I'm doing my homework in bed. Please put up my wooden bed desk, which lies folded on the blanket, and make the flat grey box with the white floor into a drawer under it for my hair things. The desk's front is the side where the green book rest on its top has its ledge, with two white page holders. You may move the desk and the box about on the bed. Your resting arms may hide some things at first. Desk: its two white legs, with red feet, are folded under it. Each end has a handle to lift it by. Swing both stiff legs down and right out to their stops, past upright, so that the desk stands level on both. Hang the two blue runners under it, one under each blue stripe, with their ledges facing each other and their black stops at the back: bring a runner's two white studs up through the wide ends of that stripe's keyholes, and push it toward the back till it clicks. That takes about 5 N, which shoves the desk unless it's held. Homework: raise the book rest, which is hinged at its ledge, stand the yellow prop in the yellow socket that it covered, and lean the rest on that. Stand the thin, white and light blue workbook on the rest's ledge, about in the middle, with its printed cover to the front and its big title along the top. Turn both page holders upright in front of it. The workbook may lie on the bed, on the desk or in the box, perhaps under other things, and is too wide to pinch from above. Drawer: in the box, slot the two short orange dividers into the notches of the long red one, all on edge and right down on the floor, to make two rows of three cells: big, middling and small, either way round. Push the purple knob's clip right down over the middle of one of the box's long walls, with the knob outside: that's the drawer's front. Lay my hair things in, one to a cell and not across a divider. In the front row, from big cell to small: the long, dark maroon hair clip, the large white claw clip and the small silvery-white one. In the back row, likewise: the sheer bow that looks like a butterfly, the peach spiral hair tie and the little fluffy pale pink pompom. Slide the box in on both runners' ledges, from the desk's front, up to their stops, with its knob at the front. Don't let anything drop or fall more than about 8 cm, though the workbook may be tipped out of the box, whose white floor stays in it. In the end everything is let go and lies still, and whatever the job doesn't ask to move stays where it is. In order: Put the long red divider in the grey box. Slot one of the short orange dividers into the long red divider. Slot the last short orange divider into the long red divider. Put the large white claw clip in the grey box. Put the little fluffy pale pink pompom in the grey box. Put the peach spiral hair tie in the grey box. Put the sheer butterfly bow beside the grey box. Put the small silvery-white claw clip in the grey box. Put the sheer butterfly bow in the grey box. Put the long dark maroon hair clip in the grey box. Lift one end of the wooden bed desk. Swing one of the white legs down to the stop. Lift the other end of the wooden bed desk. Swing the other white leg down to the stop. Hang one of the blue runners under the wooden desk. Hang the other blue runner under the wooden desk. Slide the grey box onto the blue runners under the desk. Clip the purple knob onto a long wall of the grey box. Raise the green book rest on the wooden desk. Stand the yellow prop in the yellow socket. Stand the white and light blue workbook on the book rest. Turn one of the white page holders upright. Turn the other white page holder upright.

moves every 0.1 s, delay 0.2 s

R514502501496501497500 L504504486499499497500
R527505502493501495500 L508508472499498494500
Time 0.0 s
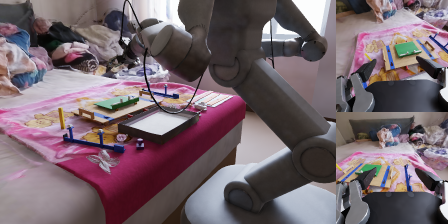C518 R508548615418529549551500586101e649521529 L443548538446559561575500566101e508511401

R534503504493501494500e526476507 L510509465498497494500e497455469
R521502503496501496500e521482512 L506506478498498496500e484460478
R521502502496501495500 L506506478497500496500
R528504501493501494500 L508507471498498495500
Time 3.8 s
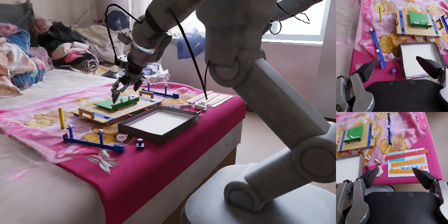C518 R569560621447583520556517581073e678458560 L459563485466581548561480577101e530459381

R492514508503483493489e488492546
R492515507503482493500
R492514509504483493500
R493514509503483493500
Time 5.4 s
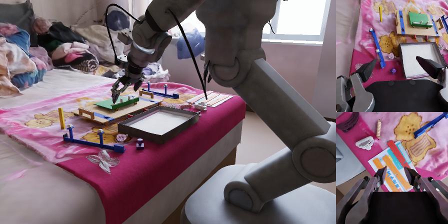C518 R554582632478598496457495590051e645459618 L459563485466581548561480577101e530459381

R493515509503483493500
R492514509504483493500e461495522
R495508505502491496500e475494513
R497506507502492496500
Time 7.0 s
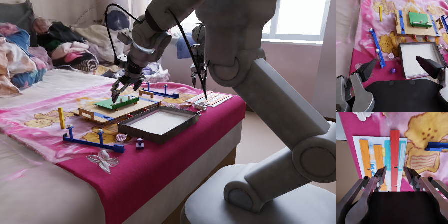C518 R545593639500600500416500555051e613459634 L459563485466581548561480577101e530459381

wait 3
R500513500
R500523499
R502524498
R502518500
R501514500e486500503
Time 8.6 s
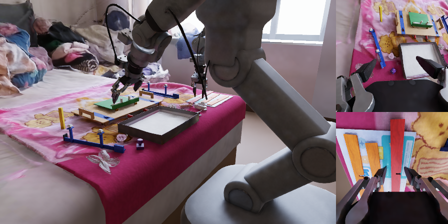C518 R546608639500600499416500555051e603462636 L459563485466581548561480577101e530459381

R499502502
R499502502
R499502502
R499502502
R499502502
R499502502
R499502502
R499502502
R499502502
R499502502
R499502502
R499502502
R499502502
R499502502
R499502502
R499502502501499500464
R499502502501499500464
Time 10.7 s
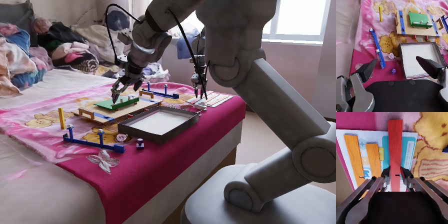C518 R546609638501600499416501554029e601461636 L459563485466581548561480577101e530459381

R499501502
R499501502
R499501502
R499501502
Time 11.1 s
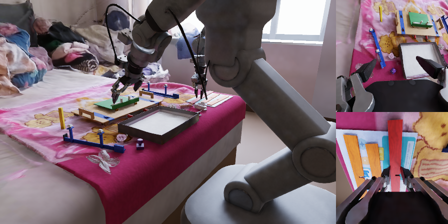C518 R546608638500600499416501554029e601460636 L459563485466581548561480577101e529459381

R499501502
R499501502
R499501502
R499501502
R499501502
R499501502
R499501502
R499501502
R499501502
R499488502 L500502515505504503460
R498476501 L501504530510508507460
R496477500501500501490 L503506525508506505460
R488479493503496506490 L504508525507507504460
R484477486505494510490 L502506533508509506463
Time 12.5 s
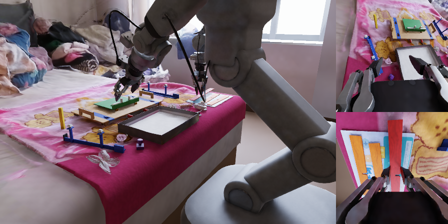C518 R546602639500600501416500554029e605457635 L459564493464574557567478571059e524462381

R484478483504495510490 L503507530507508505476
R480482480503495510490 L503506531507509504490
R476484479503494510490 L502506534506510504500
R474484476504494510490 L501507536506510505500e469524510
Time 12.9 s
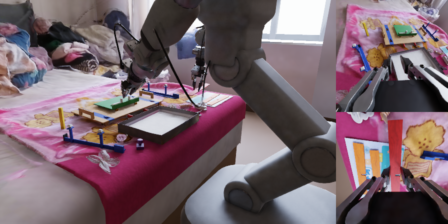C518 R539594634486599507413484547029e612454634 L459565506466564569577477559023e514468382

R483489485502497506490 L501504522504506503500e484517506
R483491483501497505490 L501505522503506502500
R476490482503496507490 L501504532504509503500
R473489475504495509490 L501505537504510503500
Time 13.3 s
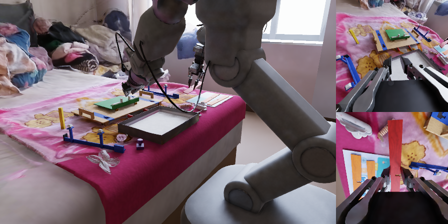C518 R532590628476596510413474541029e614454633 L460568517471558576584478549022e503476386

R482493481502496506490 L500504526503507502500
R482494480501496505490 L500503526502507501500
R475493480503496507490 L501505532502509501500
R473493475503495507490 L500504538502510501500
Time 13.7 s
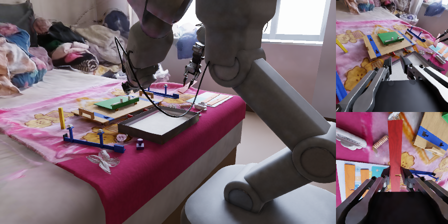C518 R523587620465593512414463534029e612455634 L460570529479554582590479537022e496485391

R482495481502497505490e484500503 L498503527502506501500
R481496482502497505490e482500503 L498501528501506500500
R478496480503496506490 L502505533500509498500
R474495475503495507490 L499502539501510498500
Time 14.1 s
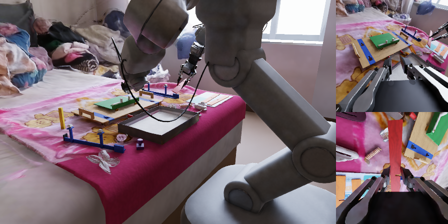C518 R513585612457589514416454528029e606456635 L461572541489553584594479526022e493497397

R482497482501497505490 L498502527500506499500
R481498482501497505490 L498501528500506498500
R476498480503497506490e472506502 L502504533499509495500
R473497475503496507490e466507501 L499503539499510495500
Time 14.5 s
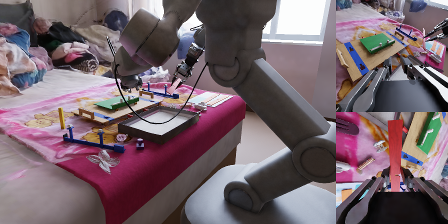C518 R504583605448584515419446522029e598459636 L461574553501554584596476515022e489507407

R483499482502496504490 L498502528499507497500
R484501482502497504490 L498502527498506496500
R476499480503496507490 L501505531497508494500
R472500474503495508490e457505495 L499502538498509493500e470509544
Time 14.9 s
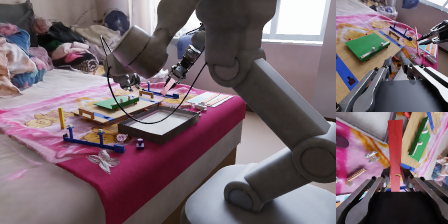C518 R495583597441579516422439516029e586461636 L462576564515556581595469504022e482515419

R483500485502498505490e462495495 L498502524498506495500e475500529
R484501486503496504490 L498503522497506495500
R476501484504496507490 L503505526496507492500
R472502478505495508490e437496480 L500503533497508492500
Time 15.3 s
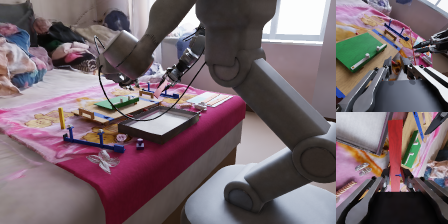C518 R486583588433573515428432510029e571463633 L462577575528557577592460496022e473518433

R484503487504496505490e456495484 L498502521498505495500e478493530
R484503488504495506490 L497501509e484488510
R481504487504496508490 L499503500
R482506483503496507490e468512482
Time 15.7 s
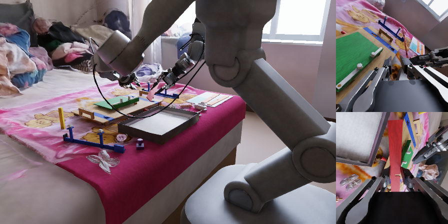C518 R477583581425564514435424502029e553463627 L462578584538557573588453491022e467518444

R486506487503496505490e472508483
R492503495502498503490 Le491490499
R494504497502498504490 Le489488499
R492504495503497505490e482506487 L499502498
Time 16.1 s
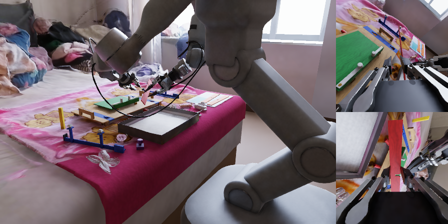C518 R471585575419557512442419496029e543467621 L462578584538556573587452491022e465516444

R493505494503498504490e478504484
R494503495502498503490
R495504497502498503490 Le490488500
R495503497502498504490e488504489 Le488486500
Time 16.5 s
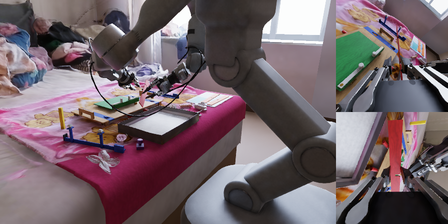C518 R468586573415552511447416491029e538470617 L462578584538557573588453491022e462514444

R495503496502498503490e486503487 L498501498
R495503496502498502490
R497501499
hold
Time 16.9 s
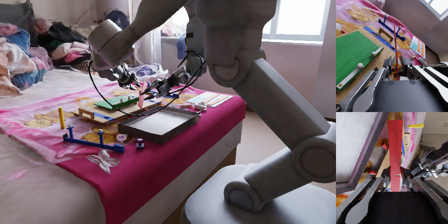C518 R466587571413548509451413488029e535472614 L462578584538557573588453491022e461512444

hold
hold
hold
hold
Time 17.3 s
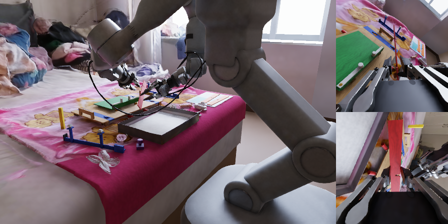C518 R466587571413548510452413488029e534472614 L462578583538557573588453491022e460511444

hold
L505504508501500499500
L509507515502501499500
L511508516
L509506512
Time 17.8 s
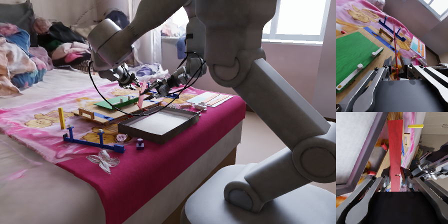C518 R466587571412547510452413488029e534472613 L464579586539556574588453490022e460512446

L504504507e495497507
L503504506e494495506
L502506505
L503506505
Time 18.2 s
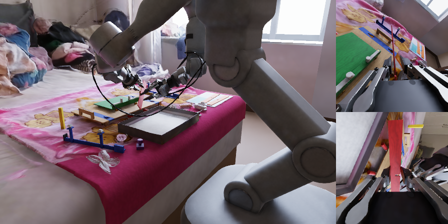C518 R466587571412547510452413488029e534472613 L466581590539555574587453489022e460513450

L505505507
L503505506
L503505506
L502504505e495496505
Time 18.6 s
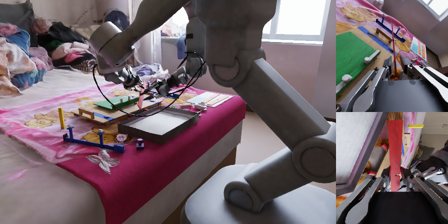C518 R466587571412547510452413488029e534472613 L467583592539555574587452489022e459513452

L502502503501500500478e495495504
L500502500500500500478
L499502498500500500488
hold
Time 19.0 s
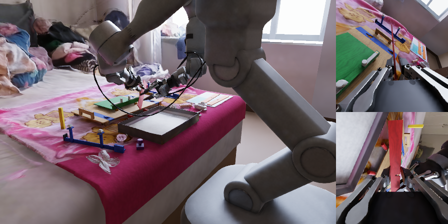C518 R466587571412547509452413487029e534472613 L467583593539555574587453489004e459512453

hold
hold
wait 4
R500501501500500500516
R500501501500500500516
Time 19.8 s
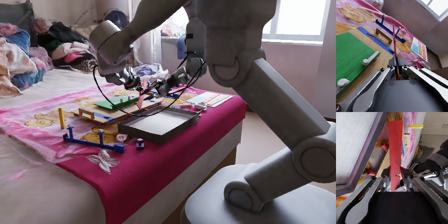C518 R466587571412547509452413488029e534472613 L468583593539554574587453489004e459512453

R500500501500500500513
hold
hold
hold
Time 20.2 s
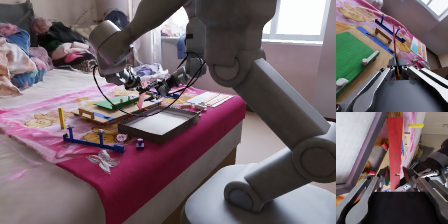C518 R466587572412547510452413487044e535472614 L468584593540554574587452488004e459512453

hold
R513493498
R526486496
R533484495
R532492506498502496506e500483503 L505502490499503503497
R530501517496503493506 L511504479499506506497
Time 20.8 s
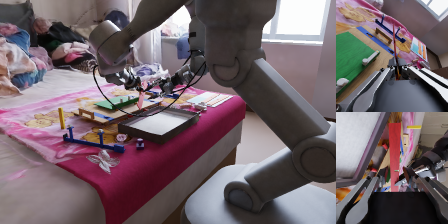C518 R474583571412547510452413488044e537469616 L468584593539554574587453489004e458512452

R528502523496504492505 L515505473499508508497
R518501516498503494500 L513503482500506505497e495489489
R517500514498503495500e499483500 L514502483500505504497
R524502519497504493500e501479501 L514503478499507507497
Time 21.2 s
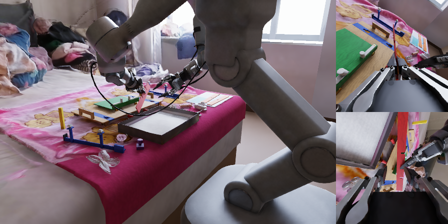C518 R485583578418556512443418494049e539462619 L472586585540559570590460482004e457509447

R528503524497504491500 L515503474499508508497
R518501516498503494500 L511501484500505505497
R517500516498503495500 L511501484500505505497
R524503519497504493500 L515504478500507507497
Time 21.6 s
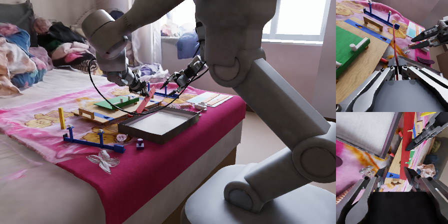C518 R494585586425565514435424501050e541454620 L476587576540564566591468475004e456505442

R528503525497505492500 L517505473499508507497
R518501515498503495500 L513502482499505504497
R517500516498503495500 L512501483500505504497
R523502519497504493500 L514504477500507507497
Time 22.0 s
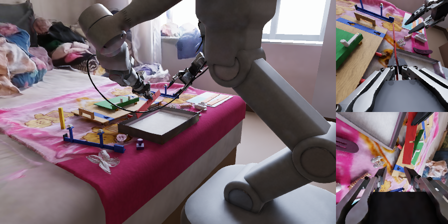C518 R503586594432572515428431508050e545447622 L481589568540568562591476467004e456501437

R527502526497505492500 L517506472499508508497
R518501516498503495500 L514502483500505504497
R517500518499503495500e514487505 L513501484500505504497
R524503519497504493500e518484505 L513504477499507507497
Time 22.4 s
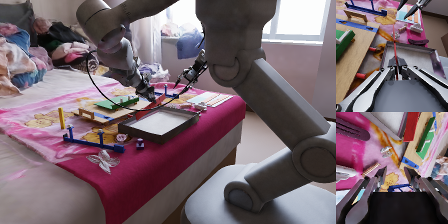C518 R513587601441579515423439516050e549441623 L486590559539572558590485459004e457498432

R526502526497505492500 L517504473499508507497
R516501518498503495500 L513502482500505504497
R515500519499503495500 L513502482500505504497
R523502521497504493500 L514504477499507507497
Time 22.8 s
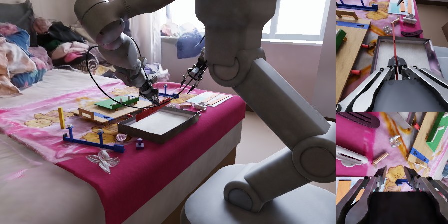C518 R522588608450585514418448523050e554435624 L490592551537576554587492452004e457494427

R526502527497505492500e517486503 L518504473499508507497
R517501520499503495500e514491503 L514502483500505504497
R515500519499503496500 L507500493
R523502520497504493500 L502499499
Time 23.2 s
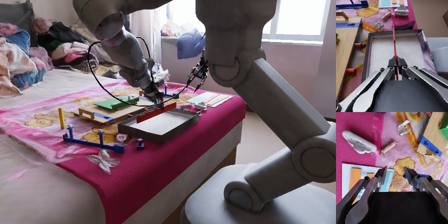C518 R531589616459590513414457530050e558430625 L495594542534580550583500444004e458492424

R526503527497505492500
R516501520498503495500
R516501521499503495500e511496502
R523502522498504493500e513496503
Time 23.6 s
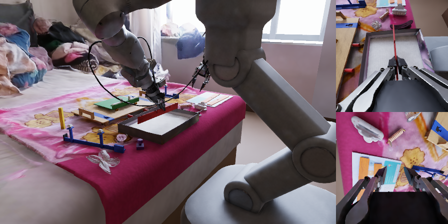C518 R541590623469595510412468536050e561428625 L495594542534579550583500444004e458491423

R526502527497505492500
R516501520498503495500
R516501521499503495500
R523503522497504493500
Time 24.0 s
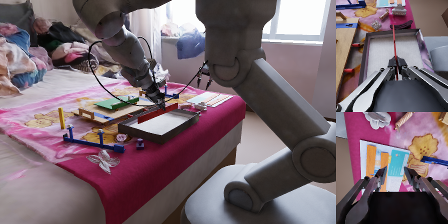C518 R550591631479598507412478542050e564426626 L495593542534579550583500444004e458491423

R525503527498505493500
R517502521499504495500e509502504
R514502515499503495500e508503504
R512502514499502496500
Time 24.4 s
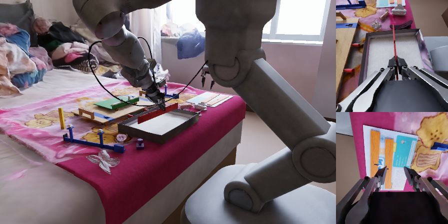C518 R559592638490599504413489548050e566427626 L495593542534579550583500444004e458491423

R510501514499502497500
R511502511499502497500
R509502509499502497500
R507501507
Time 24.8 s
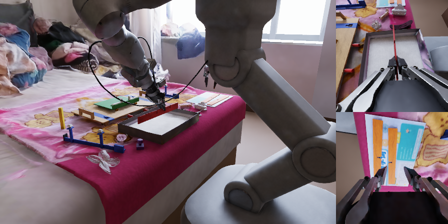C518 R564593643495600502414495551050e568428627 L495593542534579550583500444004e458491423

R505501507500501499500
R506501506499501498500
R506501506
R506501507500501498500
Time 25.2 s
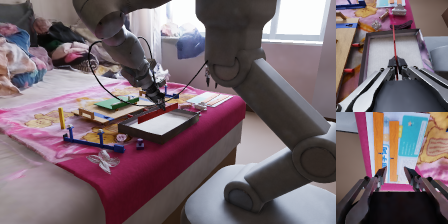C518 R567593645498600500415498552050e568429628 L495593542534579550583500444004e458491423

R505501504
R501501502
hold
hold
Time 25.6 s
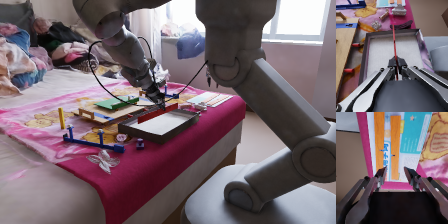C518 R568593646500600500415499553050e568429628 L495593542534579550583500444004e458491424

hold
L501507503
L501514506
L502513505
L502508502
L503504504
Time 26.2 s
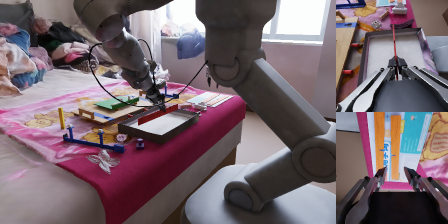C518 R568594646500600500415500553050e568429628 L496597543534579551583500444004e458493425

L505503507
L504503504
L502503502
L501507500
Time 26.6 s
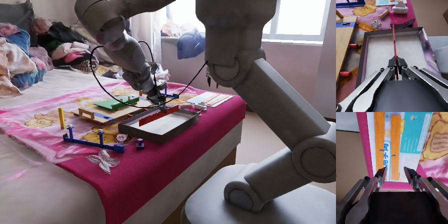C518 R568594647500600500415500553050e568429628 L497597545534579551583500444004e458495427

L501509500500499499497
L501512499501499498497
L501512499
L501510499501500499497
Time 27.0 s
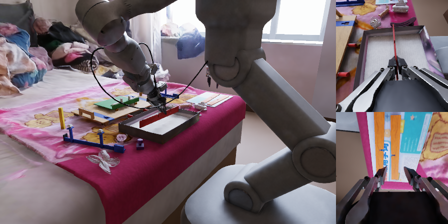C518 R568594647500600500415500553050e568429628 L496600545535578552583500444004e458496427

L501508500
L500509499501500499497
L501510500
L501510499501499499497
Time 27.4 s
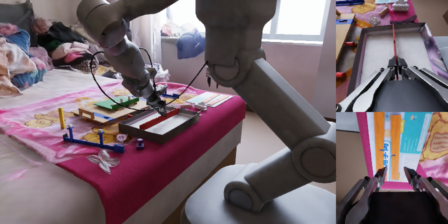C518 R568594647500600500415500553050e568429628 L496603545536577553583500444004e459497427

L501507500
L501505499
L501502501
L501502501
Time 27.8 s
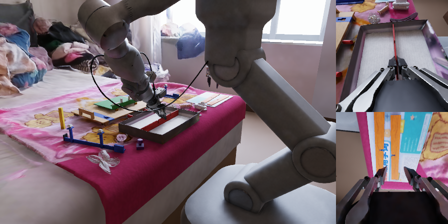C518 R568594647500600500415500553050e568429628 L496605544536576554583500444004e459498428

L501502501
L501502500
hold
hold
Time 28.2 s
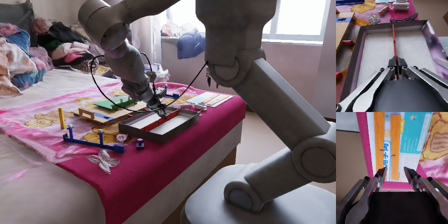C518 R568594647500600500415500553050e568429628 L497605545536576554583500444004e459498428

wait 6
L501501499
L501500498
L501500498
L501500498
L501500498
L501500498
hold
hold
hold
hold
L500500500500500500514
L500500500500500500513
L500500500500500499510
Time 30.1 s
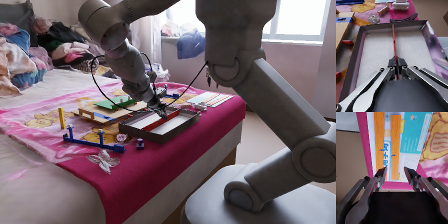C518 R568594647500600500415500553050e568429628 L497605544536576554583500445005e459498427

hold
L498500502
L499499502
L500499502
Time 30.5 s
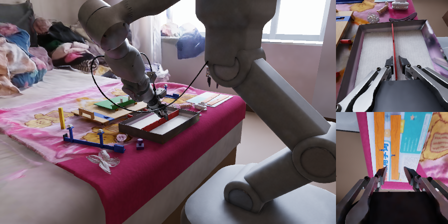C518 R568594647500600500415500553050e568429628 L497606544536576554583499445015e459498427

L500485502
L500472501
L499462502
L501459502
L501473502
